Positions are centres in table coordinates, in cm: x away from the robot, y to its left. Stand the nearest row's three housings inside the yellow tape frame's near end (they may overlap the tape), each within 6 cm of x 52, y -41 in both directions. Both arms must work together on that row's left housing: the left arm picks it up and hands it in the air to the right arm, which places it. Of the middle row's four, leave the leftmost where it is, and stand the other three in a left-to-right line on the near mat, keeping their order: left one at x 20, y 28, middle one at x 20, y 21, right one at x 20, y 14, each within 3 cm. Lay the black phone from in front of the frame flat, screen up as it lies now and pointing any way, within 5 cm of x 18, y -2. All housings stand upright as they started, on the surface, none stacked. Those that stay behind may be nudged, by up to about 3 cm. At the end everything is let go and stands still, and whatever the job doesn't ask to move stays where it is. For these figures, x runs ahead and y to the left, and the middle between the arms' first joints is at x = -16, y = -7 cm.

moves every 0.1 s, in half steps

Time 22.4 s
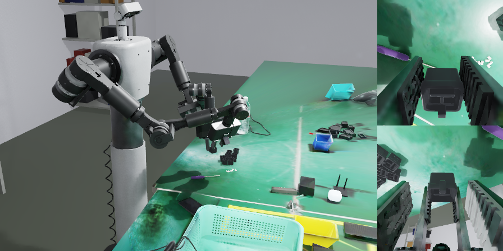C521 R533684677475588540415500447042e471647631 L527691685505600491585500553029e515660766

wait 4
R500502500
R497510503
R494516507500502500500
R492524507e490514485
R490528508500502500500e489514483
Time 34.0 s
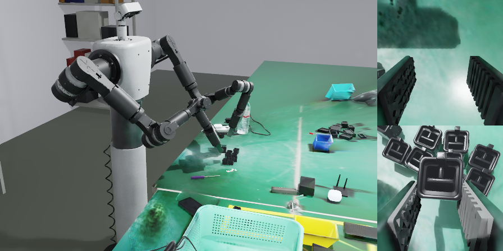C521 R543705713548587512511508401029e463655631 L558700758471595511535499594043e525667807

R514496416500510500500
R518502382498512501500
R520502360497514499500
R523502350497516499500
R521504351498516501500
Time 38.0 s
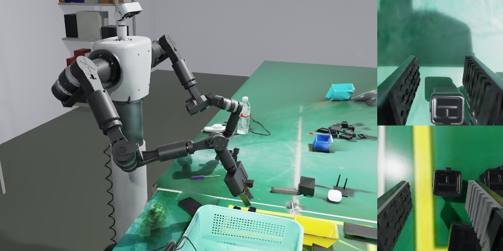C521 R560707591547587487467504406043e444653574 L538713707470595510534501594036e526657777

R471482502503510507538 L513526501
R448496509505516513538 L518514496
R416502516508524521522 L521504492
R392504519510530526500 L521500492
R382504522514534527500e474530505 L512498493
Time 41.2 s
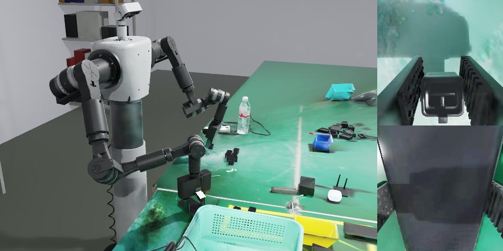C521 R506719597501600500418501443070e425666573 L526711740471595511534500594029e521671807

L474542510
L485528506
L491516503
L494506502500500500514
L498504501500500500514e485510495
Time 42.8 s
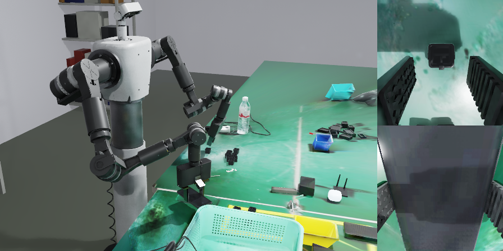C521 R505707598500600500418500443070e429663572 L529705739470595512535499594042e522670804

R503496565500514500490 L565504452499506498500
R505500600502518499490 L573506445500506500500
R505502622502522499490 L575506444500508500500
R503502635502522499490 L552502461
R503502635502524499490 L527498481
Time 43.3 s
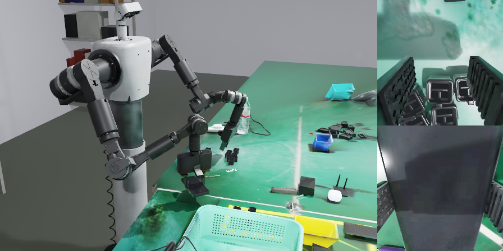C521 R506706625500600500407500463070e436669590 L546707727471595513540500591042e530659792

R503502635502524499490 L510498492
R502502638502524499490
R502502638502522499490e521520620
R502502636503522501490e516514624
R500500639503524501490
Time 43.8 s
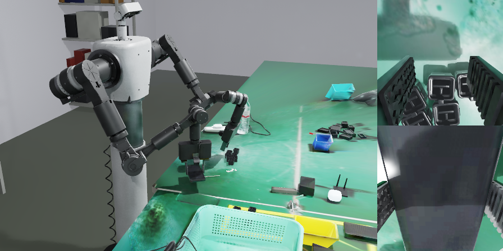C521 R507707654501600499401501484070e442674615 L546707726471595513541500591042e531658791

R500500639502524499490
R502500638502524499490
R500500637503524501490
R500500632503522501490
R500502626502522499490
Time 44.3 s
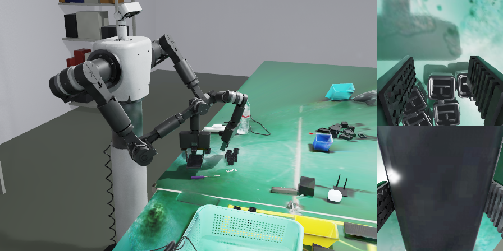C521 R508708690500600499401500511070e444672644 L546707726471595513541500591042e531658791

R498508599502516499490
R498516573503510501490e511484530
R499530539e511492496
R501538508
R499538498
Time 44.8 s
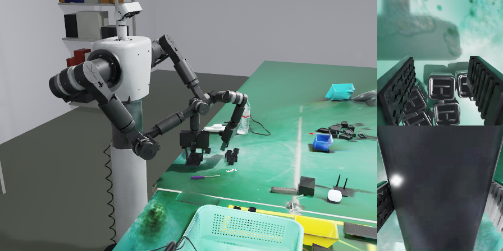C521 R508713703500600501402500518070e445669652 L546707726471595513541500591042e531658791

R499534498
R498522501e509498478
R498510501e516494475
R504504492497500499514
R503504497499500498512
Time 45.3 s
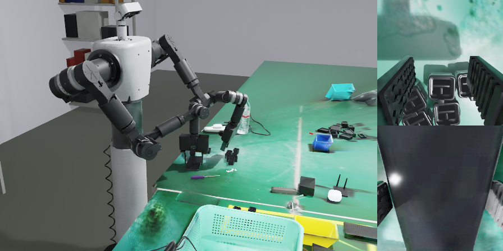C521 R507719704500600501402500518078e446670648 L546707726471595513541500591042e531658791

R502502499500500500505
Re509496490
Re507496491
hold
hold
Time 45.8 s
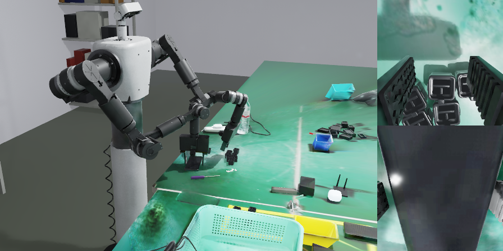C521 R508719703500600501402500518081e446669647 L546707726471595513541500591042e531658791

hold
hold
R500492500 L495504504500502500489
R500486500 L491506505500502500489
R500466500 L488518507500502500495
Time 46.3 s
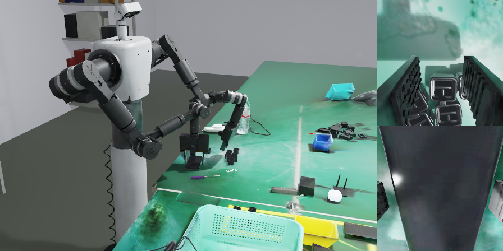C521 R507717703500600500402499518081e447669647 L546708726471595513541500591034e530659792

R500446500e526482488 L482530509500504500500
R504450499e528480483 L489536506
R505460492 L499536503
R502468471 L510524498
R501470452 L517514494
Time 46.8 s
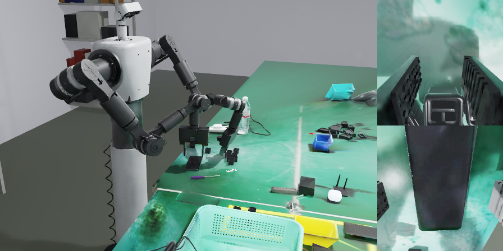C521 R507707702500600501402500518081e451666644 L545715727471595513543500590034e529661793

R502466425 L521506492
R502458408e513498420 L520500490
R503460409e512496423 L514500493
R503466418 L507500495
R501480451 L504500499500500500491
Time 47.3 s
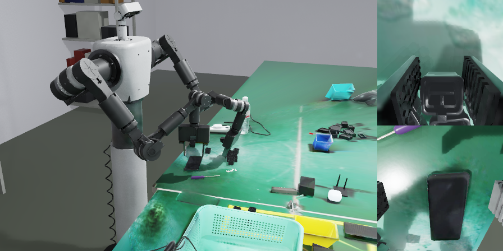C521 R507697681500600501402500518081e453666628 L549716725472595514543500590032e530659791

R503490473 L502500499500500500491
R501496491 L502500499500500500495
hold
hold
L500500500500500500506
L500490500
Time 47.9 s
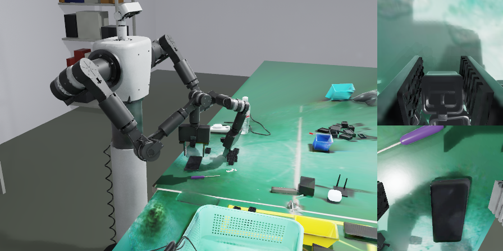C521 R507696679500600501402500518081e453666626 L549716725472595514543500590029e530658791

L500480500
L500458500
L500440500
L502450506
L500470513
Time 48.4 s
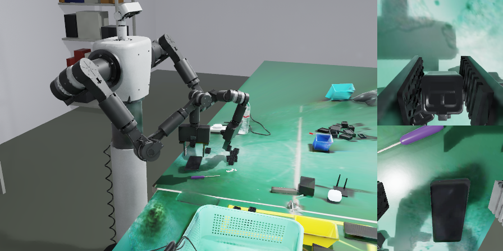C521 R507696679500600501402500518081e453666626 L549705726472595514543500590029e532657792

L491486546500496500500
L487496580
L482504613500494500500
L477504632500492500500
L476506641502492499500
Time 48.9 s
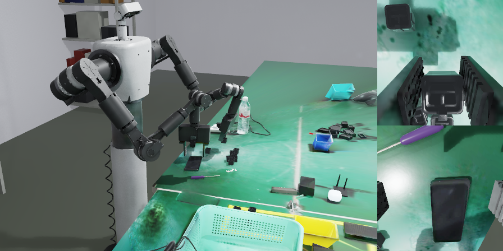C521 R507696679500600501402500518081e453666626 L545703746471595512539500592029e530663809

L477506639502492499500e458536616
L476514613501494502500e458530594
L475522586501494502500
L475534554
L475546531
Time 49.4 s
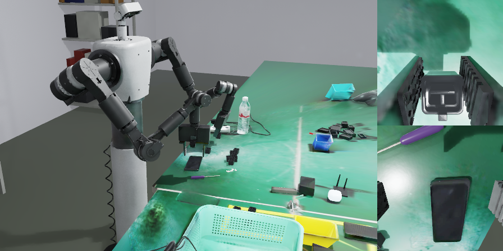C521 R507696679500600501402500518081e453666626 L539708772471595511534500594029e520670832

L476546515
L479540512
L486526507
L493514505
L496506501500500500514
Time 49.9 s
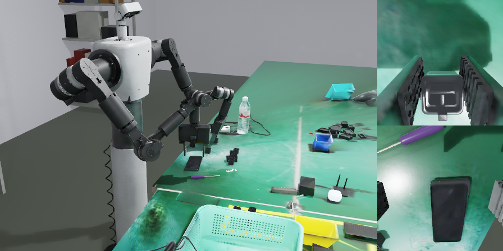C521 R507696679500600501402500518081e453666626 L535715773471595511534500594029e516673836

L498504501500500500514
L498502501500500500506
hold
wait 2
L504492500
L507484497
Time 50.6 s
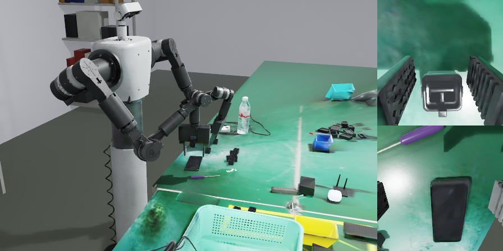C521 R507696679500600501402500518081e453666626 L535715774470595511534500594042e516673835

L519462493
L528444490
L528450483
L521464482
L514484458500492500500
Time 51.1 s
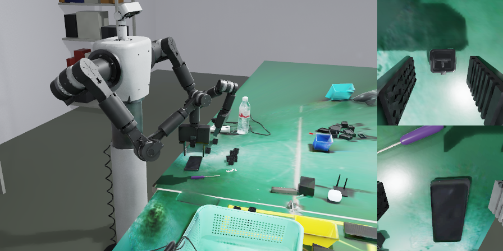C521 R507696679500600501402500518081e453666626 L540705770470595511533499594042e522669829

L510496436500488500500
L509502403498484501500
L511502381497478499500
L512502367499476498500
L513502363500478500500
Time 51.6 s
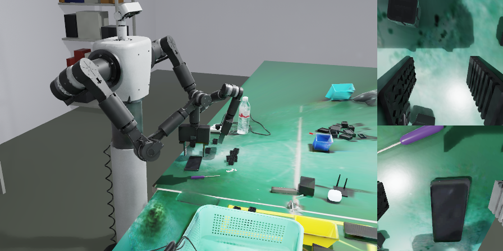C521 R507696679500600501402500518081e453666626 L544706744469595505514499599042e524668809

L511502364498478501500
L510500366498478501500
L507500388498482501500
L506498408500484500500
L504498443500490500500
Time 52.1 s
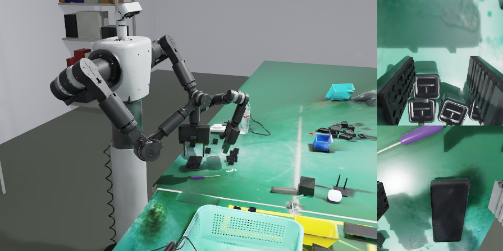C521 R507696679500600501402500518081e453666626 L546707716469595500496499600042e525662787

L501496470
L500498489
hold
hold
hold
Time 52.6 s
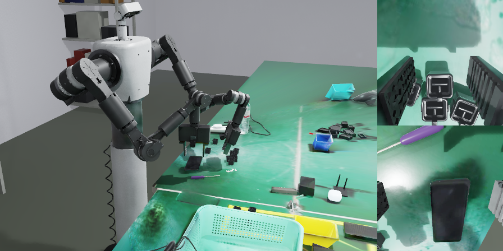C521 R507696679500600501402500518081e453666626 L546707714469595499496500600042e525661784

L496502500500498500492
L491506499500498500492
L484518497500496500495
L478530498
L487536499e499508515
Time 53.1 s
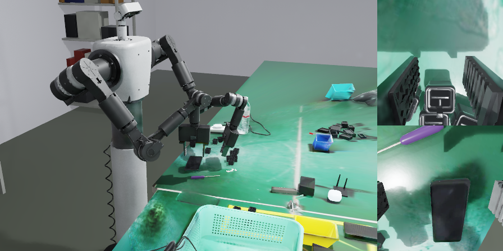C521 R507696679500600501402500518081e453666626 L543711713469595498493500600036e523663785

L497538499e506502517
L513528506
L519516506
L523506504
L522500502
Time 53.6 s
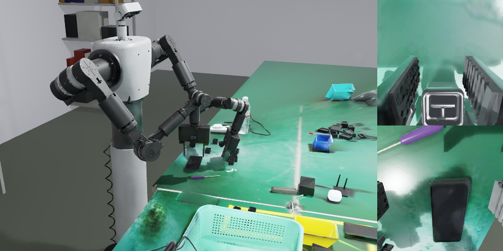C521 R507696679500600501402500518081e453666626 L546716713469595499494499600036e525662786

L515498501
L509500501
L504500500500498500489e512492510
L503500501500498500489e514490510
L504500505500500500494
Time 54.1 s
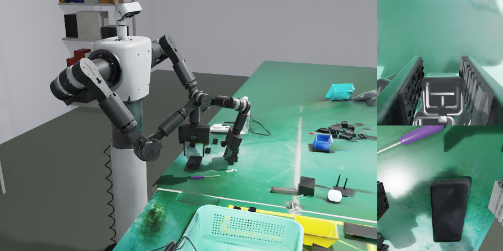C521 R507696679500600501402500518081e453666626 L548716713469595498493500600029e527661787

hold
hold
hold
L500492500500500500506
L500482500
L502458499
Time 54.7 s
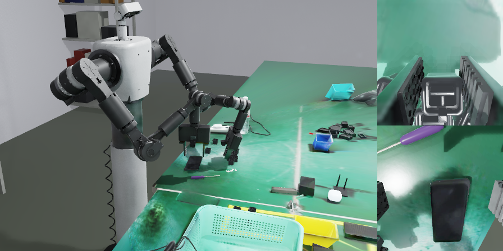C521 R507696679500600501402500518081e453666626 L548713714468595498493499600029e528660788

L502440499
L501450504499502498500
L497468510499504498500
L485486540500512500500
L476496569500520500500
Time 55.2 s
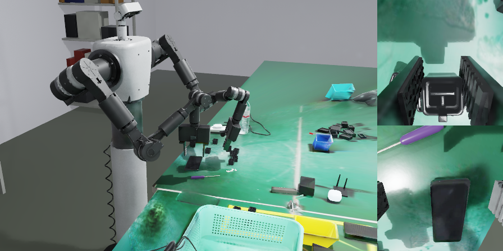C521 R507696679500600501402500518081e453666626 L547703719469595500499500600029e529659792

L468502604500528500500
L461502624501532502500
L459506631501532502500
L459506626500532500500
L463516601502526499500
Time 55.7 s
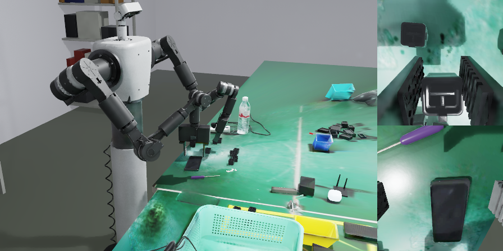C521 R507696679500600501402500518081e453666626 L537703748470595508528500596029e527666814

L468524576502518499500
L472536545500510500500
L473546525
L475544514
L478538510
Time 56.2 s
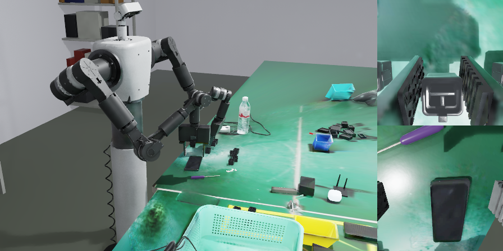C521 R507696679500600501402500518081e453666626 L530713757471595510534500594029e522670825

L488524507
L493512505
L496506501501500502514
L498504501501500502514
L500502500500500500506
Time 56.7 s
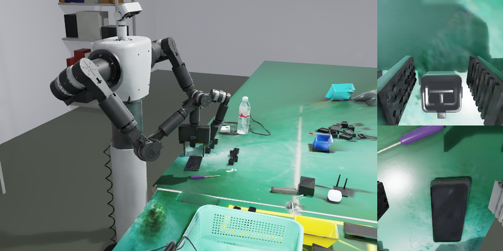C521 R507696679500600501402500518081e453666626 L529715758470595511534500594042e520672826

hold
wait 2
L504492499
L506484498
L515466494
L524452491
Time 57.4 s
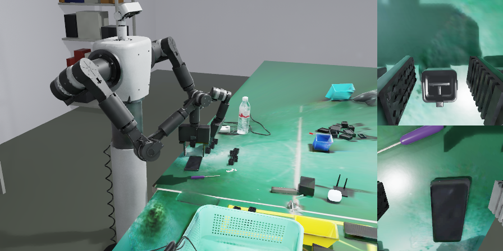C521 R507696679500600501402500518081e453666626 L530713758470595512535499594042e522670825

L528456496
L529466502
L547458523
L568446539
L577442546
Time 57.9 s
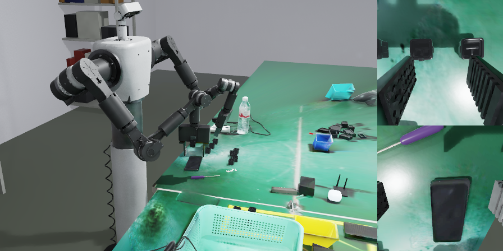C521 R507696679500600501402500518081e453666626 L542699762470595511535500594042e529663825

L575442547
L552460532
L530478517
L513492506
L505498502
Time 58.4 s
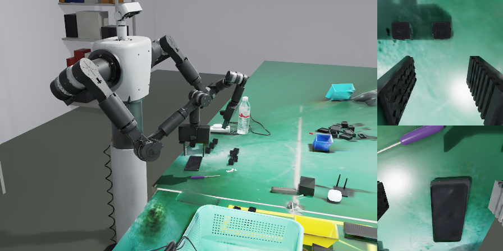C521 R507696679500600501402500518081e453666626 L551692768470595511535500594042e534657828

hold
hold
hold
hold
hold
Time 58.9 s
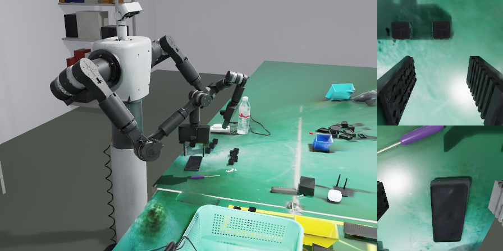C521 R507696679500600501402500518081e453666626 L551692768470595511535500594042e534657828

hold
hold
hold
hold
hold
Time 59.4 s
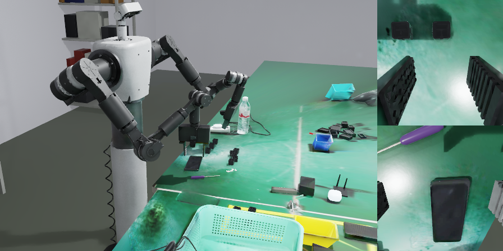C521 R507696679500600501402500518081e453666626 L551692768470595511535500594042e534657828

hold
hold
hold
hold
hold
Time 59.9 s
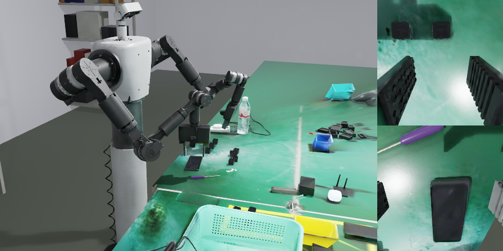C521 R507696679500600501402500518081e453666626 L551692768470595511535500594042e534657828

done
